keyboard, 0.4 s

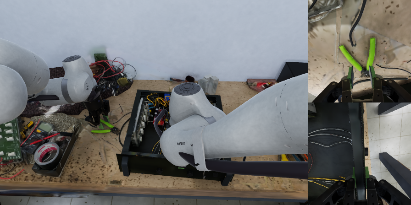R 86 718 372, 3 100 -9, -13 -8 -99, 18. L -248 789 612, 16 98 -10, 48 1 88, 38. Camera 833, -1 73 68, 100 2 0

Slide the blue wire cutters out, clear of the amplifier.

R> x18 L> d20 r1 s39 q1 j1 x1
